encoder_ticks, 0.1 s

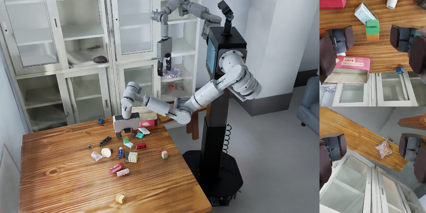R joints 9 33 157 106 -90 75 -93, 354 -439 231, 0 -1 -100, 65 76 -1, 101. L joints -133 -99 96 -71 -23 103 -119, 643 215 104, 8 -44 -89, 99 16 1, 74. Torso joints 362. Base. Camera 487 1724 1367, -4 -82 -56, -100 4 0
2153,2422,3837,3258,1029,2899,989,101,540,925,3141,1241,1783,3218,696,74,362,0,0,2048

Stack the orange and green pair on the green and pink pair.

2153,2422,3837,3258,1029,2899,989,101,557,917,3143,1238,1794,3195,677,56,362,0,0,2048
